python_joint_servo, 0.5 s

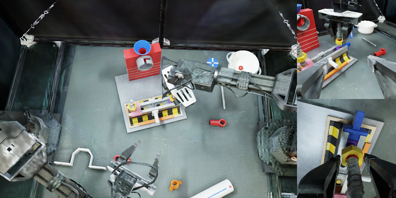R joints -21 19 0 1 70 127, 150 -53 99, 0 0 -100, -84 -54 0, 34. L joints -37 27 11 80 94 -132, -55 31 185, 89 -46 -8, -46 -89 4, 58. Camera -180 24 943, 36 2 -93, 5 -100 0
right.servo_j([-0.370, 0.333, 0.005, 0.011, 1.222, 2.218])
right.gripper.move(0.034)
left.servo_j([-0.638, 0.464, 0.196, 1.404, 1.647, -2.300])
left.gripper.move(0.058)

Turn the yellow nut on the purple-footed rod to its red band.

right.servo_j([-0.370, 0.332, 0.007, 0.010, 1.218, 2.213])
right.gripper.move(0.000)
left.gripper.move(0.059)
